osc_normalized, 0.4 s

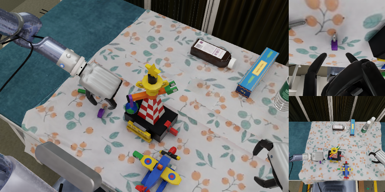R 369 -318 170, -9 64 -77, 84 46 28, 46, tips -37 61 130, -37 127 137, -33 84 80, -50 84 71, -68 90 65. L 362 143 40, -48 -12 -87, 22 -98 1, 38, tips 46 61 130, 50 120 136, 39 83 79, 54 84 68, 70 91 59. Camera 9 -247 822, 48 32 -82, 55 -83 0

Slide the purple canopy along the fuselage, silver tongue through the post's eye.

[0.000, 0.000, 0.000, 0.000, 0.000, 0.000, -0.07, 0.000, 0.000, 0.000, 0.000, 0.000, 0.000, 0.000, 0.000, 0.000, 0.000, 0.000, 0.000, 0.000, 0.000, 0.000, 0.047, 0.032, -0.011, 0.009, 0.001, -0.022, 0.28, 0.000, 0.000, 0.000, 0.000, 0.000, 0.000, 0.000, 0.000, 0.000, 0.000, 0.000, 0.000, 0.000, 0.000, 0.000]
